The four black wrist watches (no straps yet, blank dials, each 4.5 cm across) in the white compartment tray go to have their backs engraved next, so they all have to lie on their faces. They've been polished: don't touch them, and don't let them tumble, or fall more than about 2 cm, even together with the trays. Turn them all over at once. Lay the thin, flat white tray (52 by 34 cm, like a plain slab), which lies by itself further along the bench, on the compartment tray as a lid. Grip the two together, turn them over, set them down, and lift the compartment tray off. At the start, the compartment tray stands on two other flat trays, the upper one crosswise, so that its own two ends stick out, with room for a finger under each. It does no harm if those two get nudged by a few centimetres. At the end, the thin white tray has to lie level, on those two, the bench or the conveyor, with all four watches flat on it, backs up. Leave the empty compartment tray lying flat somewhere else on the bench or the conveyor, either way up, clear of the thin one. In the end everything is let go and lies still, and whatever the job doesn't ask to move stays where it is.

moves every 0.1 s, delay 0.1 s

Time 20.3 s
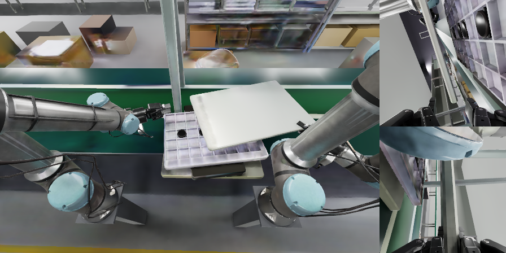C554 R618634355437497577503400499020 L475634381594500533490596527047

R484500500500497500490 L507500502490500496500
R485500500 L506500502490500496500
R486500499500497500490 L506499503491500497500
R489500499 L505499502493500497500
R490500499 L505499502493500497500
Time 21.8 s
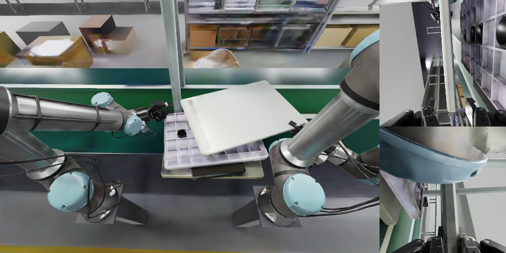C554 R609634354432497573503400499020 L478634382594500533498600506047

R495500500500499500490 L502500501497500499500
R495500500 L502500501497500499500
R495500499 L502500501497500499500
R495500499500498500490 L502500501497500499500
R495500499 L502500501
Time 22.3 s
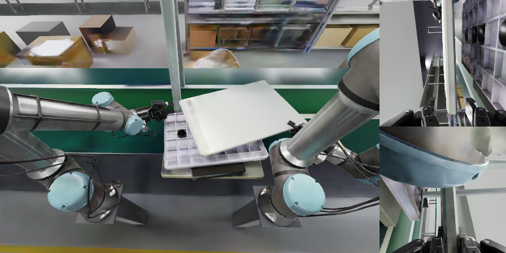C554 R608633355432497573503400499020 L479634382594501533498600503047

R496500500 L502500501498500499500
R496500500 L502500500498500499500
R497500500
R498500500
hold
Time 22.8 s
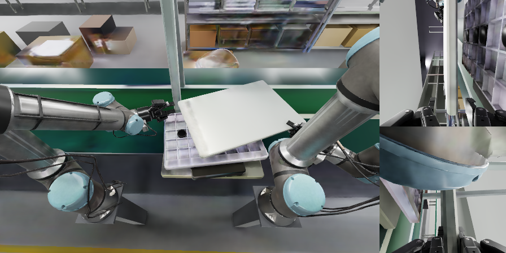C554 R607633355431497572503400499020 L480634382594501533499600500047

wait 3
L504501502
L508501504500500499500
L511501506
L514501507
L514501507
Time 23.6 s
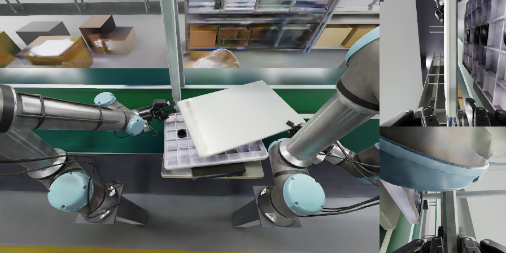C554 R607633354431497572503400499020 L481634383594500533500600500047

L513501507
L511501506500501499500
L510500505
L509500505
L509500504
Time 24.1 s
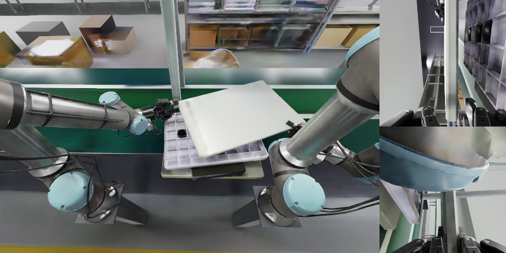C554 R607633355431497572503400499020 L485634385594499533501600500047

L509500504
L508500504
L507500504500500499500
L507500504
L506501503
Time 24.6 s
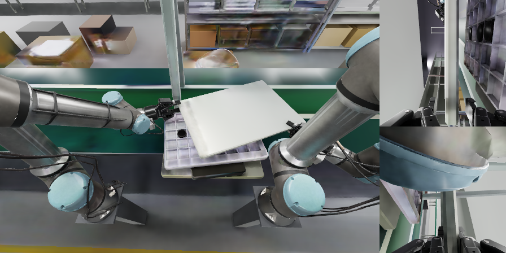C554 R607633355431497572503400499020 L487635386595499533501600500047

L506500503
L505500503
L505500503
L504500503
L504500502
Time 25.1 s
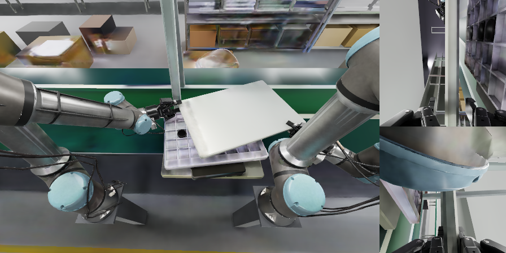C554 R607633354431497572503400499020 L489635386595498533502600500047

L504500502
L504500502
L504500502499500499500
L505500502
L505500503
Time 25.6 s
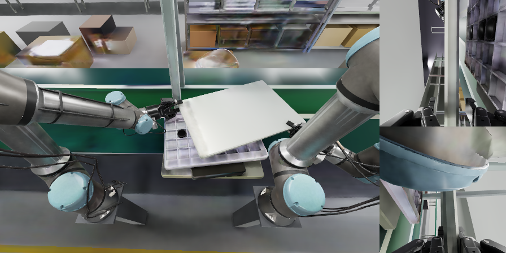C554 R607633354431497572503400499020 L490635387595498533502600500047

L504500502
L503500502500500500460
L502499501500500500460
L501499501500500500460
hold
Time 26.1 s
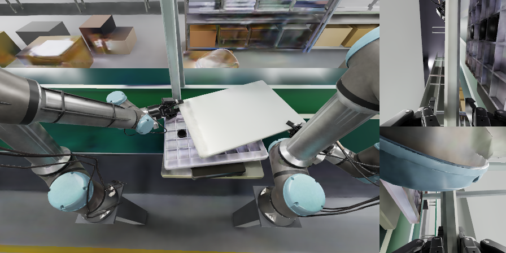C554 R607633355431497572503400499020 L491635387595498533503600499031

L500500501500500500469
L500500500500500500480
R499500500500500500536 L500500500500500500480
R499500500500500500536 L500500500500500500480
R499500500500500500536
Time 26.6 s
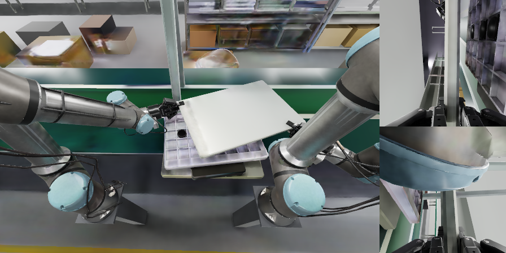C554 R607633355431497572503400499020 L491635387594498533502600499020

R499500500500500500536
R500500499500500500527
R500500499500500500513
hold
hold
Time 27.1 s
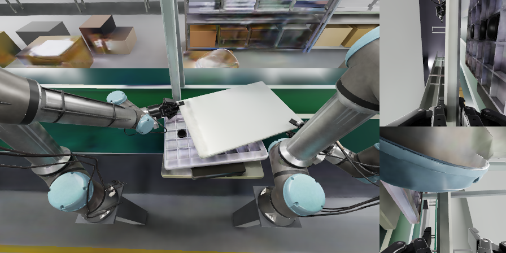C554 R606633354431497572503400499056 L491635387595498533502600499020

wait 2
R504501496 L498500500
R508501492 L496500499501500499490
R513501488499500499500 L494501499
R512501489 L494501499
R514501488 L492502499
R514502487 L491503498500501499490
R516502485500500498500 L490503498
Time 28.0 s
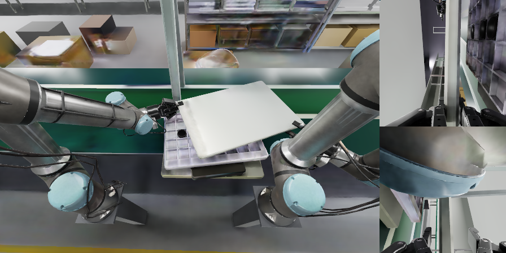C554 R609634351431498572502400499056 L489635387595497533503600500020

R513502488 L492503498
R514501487 L491503498
R514501486 L491503498
R516501485499500498500 L489504498
R513501488 L491504498
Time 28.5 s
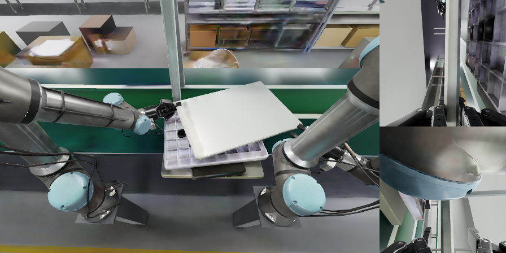C554 R614634347431499572501400499056 L487636386595496532504600500020

R510503497499496499500 L490504498
R506505506500492500500 L490504498
R503506513500488500500 L488505498
R501506514500489500500 L490504498
R500506517500488500500 L489505498
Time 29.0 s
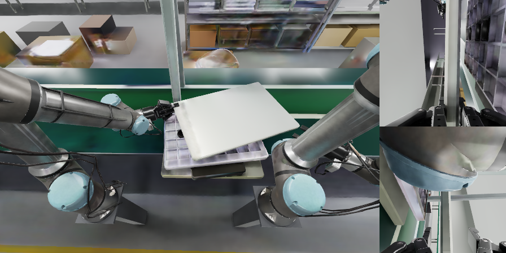C554 R616635347426500567500400500056 L484637386595496532504600500020

R500507519500487500500 L488505498
R500507521500486500500 L487506497
R500506518500488500500 L488505498
R500507519500487500514 L488506497
R499508519500487500514 L487506497
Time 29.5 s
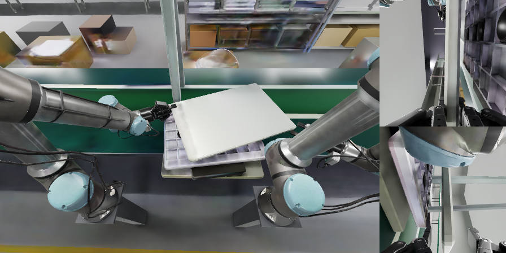C554 R616637352418500558500400500056 L480638385595496532504600500020

R498508520500485500514 L486507497
R498507517500488500514 L488506497
R497507518500487500500 L487506497
R495508518500487500500 L486507497
R494509519500485500500 L484508497
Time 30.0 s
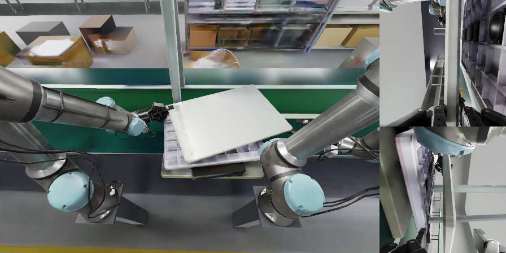C554 R615639357411500546500400500070 L477640385595496532504600500020

R495508516500488500500 L487507497
R493509515500487500500 L486507497
R491510514500487500500 L486507497500501500490
R489511515500486500500 L484507496
R490510513500488500500 L486507497
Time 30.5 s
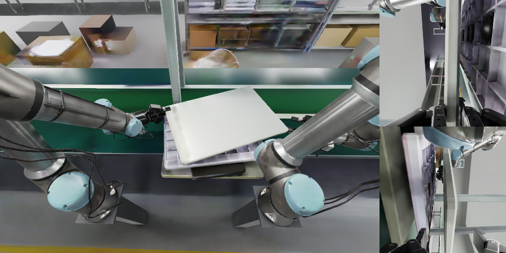C554 R613642362405500532500400500070 L472642384595496531504600500020

R488510512500488500500 L486507497
R486511511500488500500 L486507497
R484512511500487500500 L485508496499501500490
R484512511500487500500 L485508496
R483513510500487500500 L485508496
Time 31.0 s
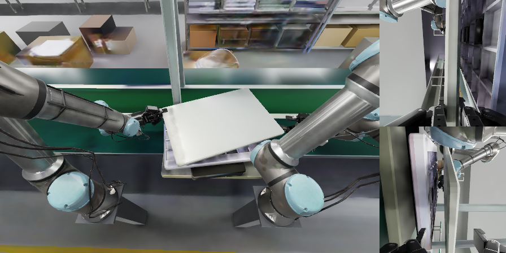C554 R609644365402500521500400500070 L468644383595496531504600500020

R482513509500488500500 L485508496
R482513509500488500500 L486508496500501500490
R481513509500488500500 L486508496
R485511507500490500500 L488506497
R485511507500490500500 L488506497
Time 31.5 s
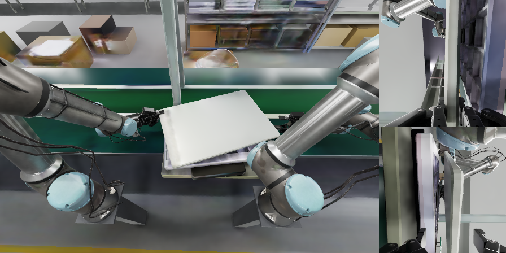C554 R603648368400500507500400500070 L464646382595496530504600500020

R485511506500490500500 L489506497500501500490
R485510506500491500500 L489506497
R485510506500491500500 L489506497
R486510505500492500500 L490506497500502500490
R487509505500492500500 L491505497
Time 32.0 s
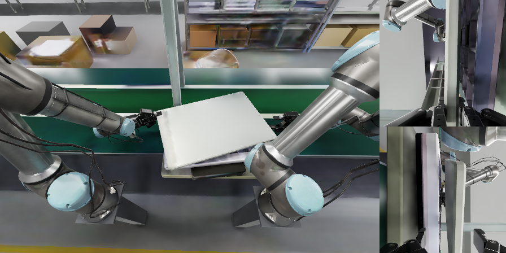C554 R599651370400500498500400500070 L461647381596496529504600500020

R489508504500494500500 L492504497
R490507504500494500500 L494504498
R491506503500495500500 L496505499
R492506503500495500500 L498505500
R492506503500495500500 L499506500
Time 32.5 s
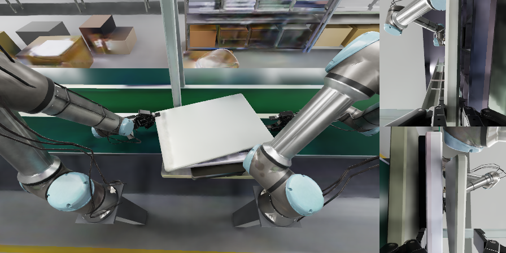C554 R596653371400500491500400501070 L459649381596496527504600500020

R493506503500496500500 L499506500
R494505503500496500500 L500505500
R494505503500496500500 L500505499
R495504503500497500500 L500505499
R495504502500497500500 L500504499
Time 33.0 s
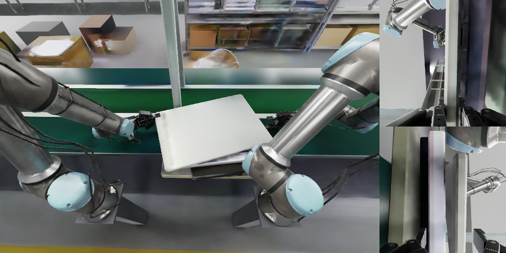C554 R594654372401499487500400501070 L459650381596496527504600500020

R496503502 L500504500
R496503502501498500500 L500503500
R496503502501498499500 L500503500
R496503502 L500503500
R497503502500498500500 L500503500
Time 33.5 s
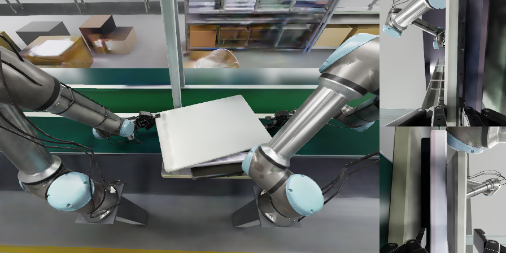C554 R593655372401500485500400500070 L459651381596496527504600500020

R497503502500498500500 L500503500
R497503502 L500503499
R497503501500497500500 L499503499
R496503501 L499503499
R496503501 L499503499
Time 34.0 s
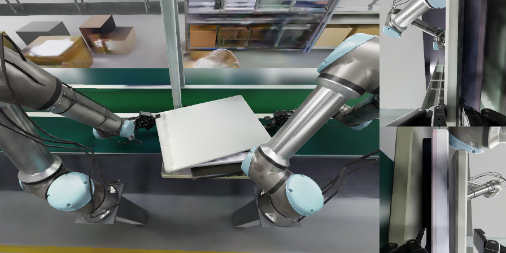C554 R592656373402500482500400500070 L459652381596496527504600500020

R497503502 L500503500
R498502502 L500502500
R499502501
R499501501
hold
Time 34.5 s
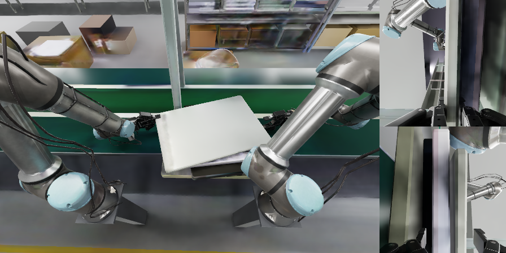C554 R591656373402500481500400500070 L459652381596496527504600500020

hold
R495501500 L500501500499500500540
R491501499 L500501500499500500540
R487501498 L499503499499500501540
R483500496 L498505499500500501540
R482499496 L497508499500500502538
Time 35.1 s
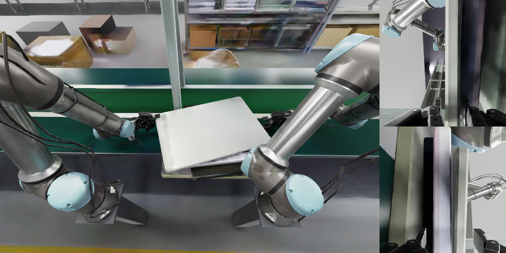C554 R589657373402500481500400500070 L459653381596496527504600499040

R481499496 L495510499500500503522
R484499496 L497510493500500503509
R487499497 L500509488500501503509
R489499497 L503507483
R491499498 L505507479
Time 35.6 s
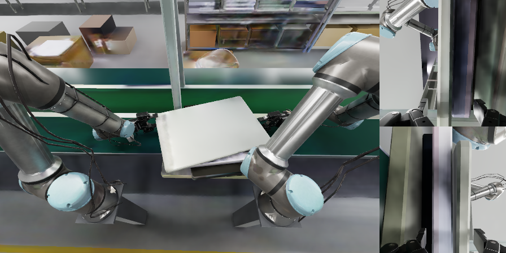C554 R584657372402500481500400500070 L458655379596499527502600499070

R492499498 L505505478501502501500
R493499498 L505504480
R494499498 L506502480
R494499498 L507501479501502501500
R494499498 L507500478
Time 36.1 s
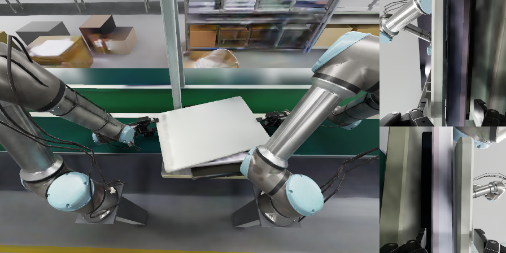C554 R582657371402500481500400500070 L459657373597500526500600499070

R494499498 L508499477
R494499498 L508499477500502500500
R494499498 L508499477
R495499499 L507499481
R495499499 L507499481500502500500
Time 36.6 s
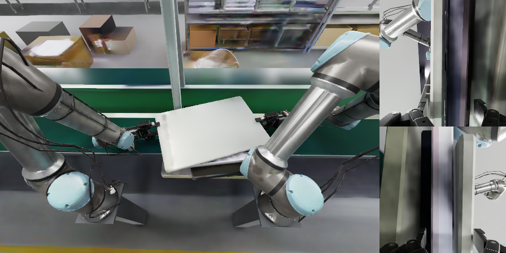C554 R580657371402500481500400500070 L462658366597500524500600499070

R495499499 L507499481
R494499498 L508499479
R494499498 L508499478501502500500
R494499498 L509499477
R494499498 L509498477501502500500
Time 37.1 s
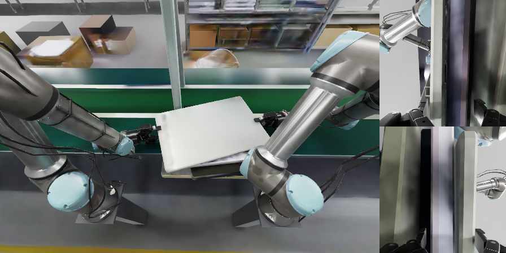C554 R579657371402500481500400500070 L464658360597501523500600499070

R495499498 L507498481
R494499498 L509498483
R494499498 L510499486500502500500
R494499499 L512499487
R495499499 L513499488
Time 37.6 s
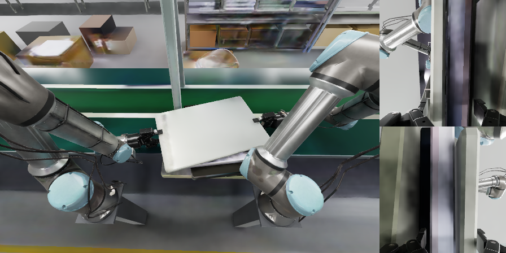C554 R577657370402500481500400500070 L467657355598501521500600499070

R495499499 L512499489
R495499499 L512499490
R496499498 L511499491
R496499498 L510499492501501500500
R497499499 L508499493
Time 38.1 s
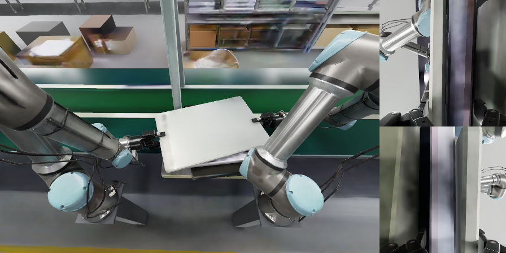C554 R575657370402500481500400500070 L470657351598501520499600499070

R497499499500499500460 L506499495501501500460
R498499499500499500460 L504499497501501499460
R499499499500500500460 L502499498500501499460
hold
R500499500500500500460 L500499499500500500460
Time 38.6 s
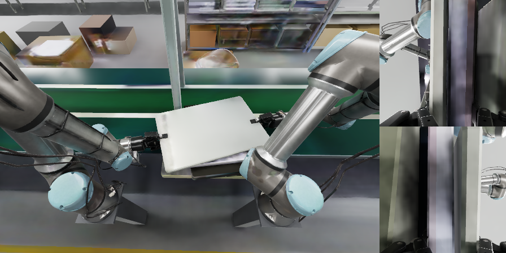C554 R575657370402500481500400500056 L472657350598500519500600499055

R500499499500500500460 L500499500500500500460
R500497499500500500460 L500497500501500500460
R500495499500500500460 L500495500
R499491504500499500490 L500491500501499500490
R498488508500498500490 L500488500500498500490
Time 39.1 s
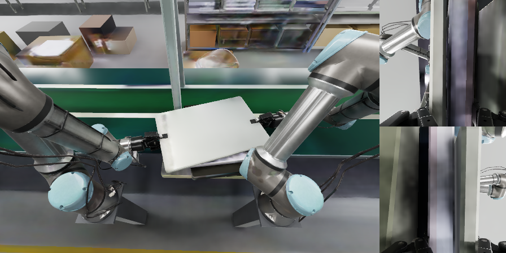C554 R575656370402500481500400500055 L472657350598500519500600499055

R498486511500497500490 L500486501500497500490
R498488510 L500489501
R498492507 L500492501
R499495504 L500495500
R499498502 L500498500
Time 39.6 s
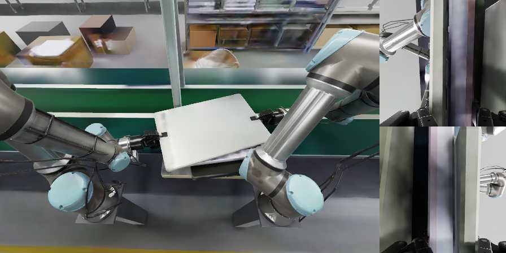C554 R574653372402500479500400500055 L472654350598500521500600500055

hold
hold
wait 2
R500494500503500501490 L500494500504500501490
R500488500507500502490 L500488500507500502490
R500482499511500502490 L500482500511500502490
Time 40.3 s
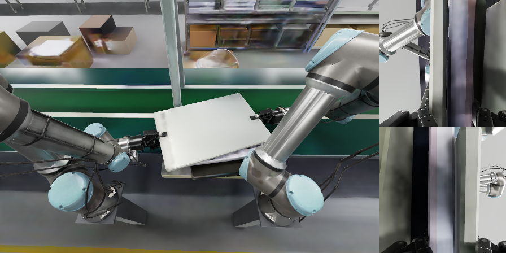C554 R574652373402500478500400499055 L472653350598500521500600500055

R501478499513500503490 L500478501513500503490
R501481499511500503490 L500481501512500503490
R501480499512500503490 L501480501512500503490
R501479499512501503490 L501479501513501503490
R501478499513501503490 L500477501514501503490
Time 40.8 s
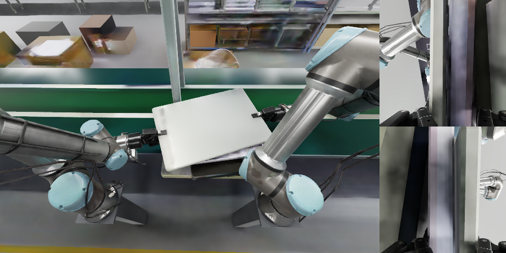C554 R574646372402500478503401486055 L472647350598500521497599513055

R501476499514501503490 L500476501515501503490
R500481499512500503490 L500481501512500502490
R500481499512500503490 L500480501512500503490
R500480499513500503490 L500479501513500503490
R501478499514500503490 L500478501514500503490
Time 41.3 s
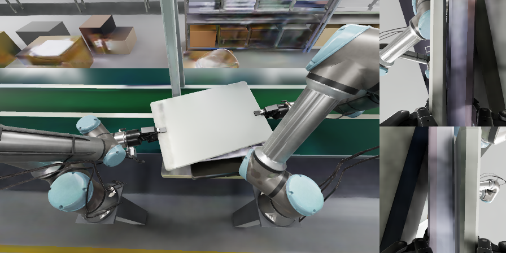C554 R574641372402500479505403475055 L472641350598500521494597525055

R501478499515500503490 L500477501515500503490
R501477500516500504490 L500476501516500503490
R501477500517500504490 L500476501517500504490
R501476500517500504490 L500475501518500504490
R500479500515501503490 L500478501516500503490
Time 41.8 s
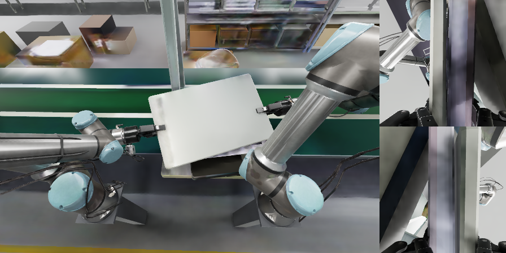C554 R574634372402500479509409460055 L472635350598500521491591540055

R500478500516500504490 L500478501517500504490
R500478500517500504490 L500477501517500504490
R500477501519500504490 L500476502519500504490
R500482501515500503490 L500481501515500503490
R500482501517500504490 L500481501517500504490
